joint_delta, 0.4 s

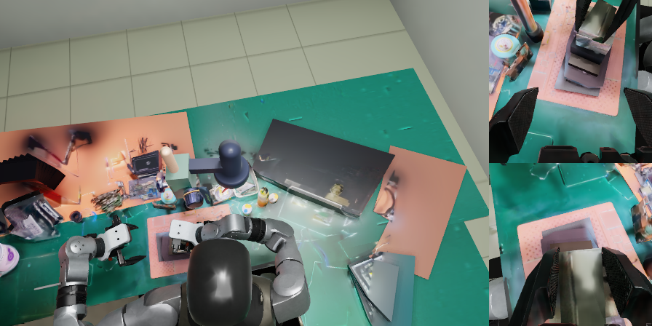R joints -62 -8 48 -18 69 72 -18, 176 150 99, 9 75 -66, 99 -13 -1, 37. L joints 47 78 49 -12 -42 5 -79, 163 246 136, 23 -65 -72, -94 -35 2, 81. Camera -19 -32 1066, 40 -2 -91, -3 -100 1

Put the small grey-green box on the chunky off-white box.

R488508506505502500499475 L500500500500500500500501
